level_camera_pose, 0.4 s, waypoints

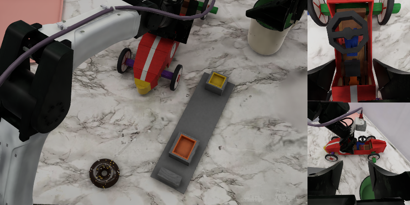R 191 495 455, -92 8 38, 38 -1 92, 62. L 4 644 505, 26 74 62, 92 0 -39, 87. Camera 697, -5 91 41, 100 5 0
R548624364408508538538499592062 L501661376526574562592500461087

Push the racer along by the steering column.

L501649376526573564592501462087
